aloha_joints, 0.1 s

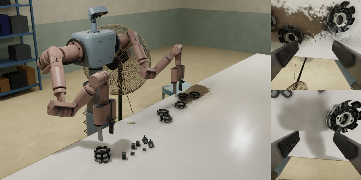R joints -53 65 89 -103 30 138 9, 428 -420 91, 1 -2 -100, 0 -100 2, 82. L joints -129 -107 83 -104 25 137 14, 433 416 88, 4 -1 -100, -1 -100 1, 82. Camera 1332 -1479 851, -53 78 -34, 83 56 0
[-2.246, -1.872, 1.456, -1.815, 0.444, 2.394, 0.252, 1.00, -0.918, 1.129, 1.547, -1.800, 0.530, 2.401, 0.157, 1.00]

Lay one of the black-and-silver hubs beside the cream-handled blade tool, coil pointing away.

[-2.243, -1.873, 1.465, -1.815, 0.451, 2.392, 0.242, 1.00, -0.918, 1.129, 1.547, -1.800, 0.530, 2.401, 0.157, 1.00]
